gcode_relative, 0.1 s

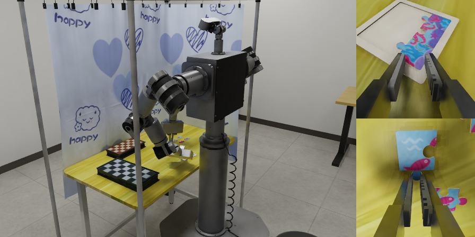R 421 -156 19, 8 5 -100, -51 -85 -8, 7. L 227 -34 18, 26 -75 -61, -94 -33 0, 20. Camera -761 1381 901, 55 -76 -34, -81 -59 0

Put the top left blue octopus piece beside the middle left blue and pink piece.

T1 G91 G1 X-0.5 Y2.1 Z0.4 A-0.1 B-0.1 C0.3 S22.5
T2 G91 G1 X0.0 Y0.0 Z0.0 A0.0 B0.0 C0.0 S20.0
